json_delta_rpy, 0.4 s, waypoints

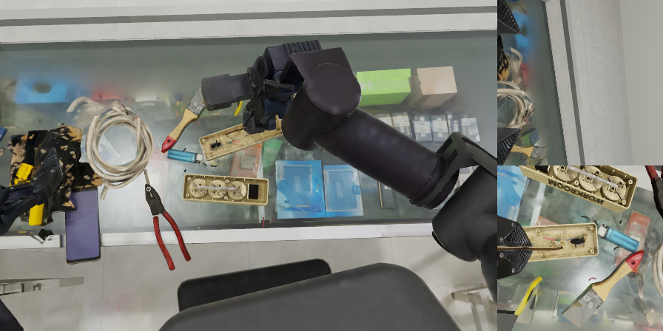R 424 -29 52, -3 24 -97, 99 13 0, 3. L 383 333 236, 80 -21 -56, -27 -96 -3, 103. Camera 155 13 867, 22 -3 -97, -14 -99 0

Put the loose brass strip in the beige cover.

{"right": {"position": {"x": 1.0, "y": -0.8, "z": -12.2}, "rotation": {"roll": 0.2, "pitch": -0.1, "yaw": 2.0}, "grip": 0.00}}
